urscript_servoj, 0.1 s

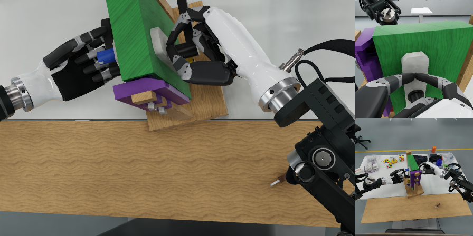R joints 34 -17 51 84 -58 9 -12, 447 -6 281, -10 97 -20, 100 10 -1, 0, tips -4 127 200, -4 148 204, -13 120 143, -34 125 144, -52 130 146. L joints -49 37 -13 -80 -48 1 11, 480 101 229, 58 -74 34, 35 -15 -92, 17, tips 11 117 205, 12 155 209, 20 119 144, 41 125 145, 59 131 146. Camera 317 -162 859, 6 22 -97, 12 -97 -21
servoj([0.5923, -0.2922, 0.8855, 1.4610, -1.0131, 0.1650, -0.2119]) # right
rq_move(255) # right
set_thumb([-0.004, 0.127, 0.200]) # right
set_index([-0.004, 0.148, 0.204]) # right
set_middle([-0.013, 0.120, 0.143]) # right
set_ring([-0.034, 0.125, 0.144]) # right
set_little([-0.052, 0.130, 0.146]) # right
servoj([-0.8576, 0.6533, -0.2308, -1.3959, -0.8382, 0.0217, 0.1940]) # left
rq_move(213) # left
set_thumb([0.011, 0.117, 0.205]) # left
set_index([0.012, 0.155, 0.209]) # left
set_middle([0.020, 0.119, 0.144]) # left
set_ring([0.041, 0.125, 0.145]) # left
set_little([0.059, 0.131, 0.146]) # left

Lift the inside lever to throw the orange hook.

servoj([0.5939, -0.2877, 0.8811, 1.4597, -1.0126, 0.1694, -0.2123]) # right
set_thumb([-0.004, 0.126, 0.200]) # right
set_index([-0.003, 0.147, 0.204]) # right
servoj([-0.8312, 0.6545, -0.2168, -1.4358, -0.7313, -0.0123, 0.0525]) # left
rq_move(255) # left
